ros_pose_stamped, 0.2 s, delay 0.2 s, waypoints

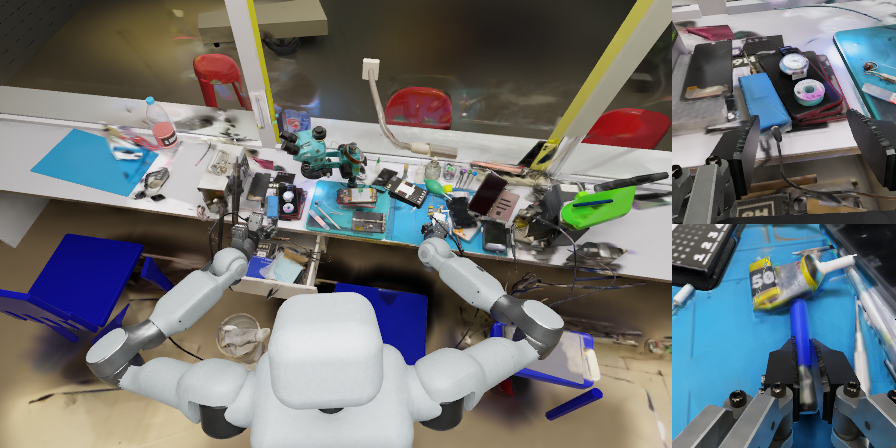R 652 -405 7, 72 -28 -64, -36 -93 1, 12. L 630 219 111, 83 -24 -50, -27 -96 1, 56. Camera -107 -18 1215, 54 0 -84, -3 -100 -2
right_pose: {position: {x: 0.6518, y: -0.4050, z: 0.0068}, orientation: {x: 0.890, y: -0.163, z: 0.419, w: 0.080}}
right_gripper: {position: 0.0125}
left_pose: {position: {x: 0.6297, y: 0.2191, z: 0.1114}, orientation: {x: 0.860, y: -0.115, z: 0.493, w: 0.071}}
left_gripper: {position: 0.0560}

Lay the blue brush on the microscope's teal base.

right_pose: {position: {x: 0.6519, y: -0.4033, z: 0.0114}, orientation: {x: 0.891, y: -0.159, z: 0.418, w: 0.077}}
right_gripper: {position: 0.0000}
left_pose: {position: {x: 0.6295, y: 0.2189, z: 0.1118}, orientation: {x: 0.860, y: -0.115, z: 0.493, w: 0.071}}
left_gripper: {position: 0.0571}
